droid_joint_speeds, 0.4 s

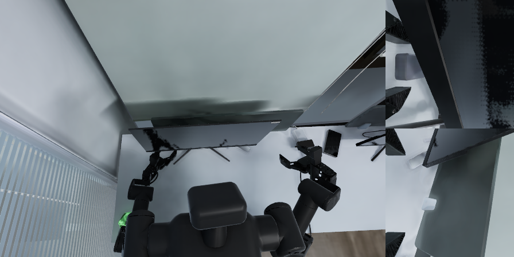R joints 14 -12 -46 -133 19 53 82, 366 -444 210, 74 30 -60, 37 -93 -1, 108. L joints 8 19 -7 -83 9 -6 -27, 480 174 20, 80 -53 -28, -55 -83 -1, 69. Camera 33 53 1251, 42 -1 -91, -5 -100 -1

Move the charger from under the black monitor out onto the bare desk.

[0.00, 0.00, 0.00, 0.00, 0.00, 0.00, 0.00, 0.00, -0.11, -0.04, -0.05, 0.12, -0.01, -0.02, 0.01, 0.73]
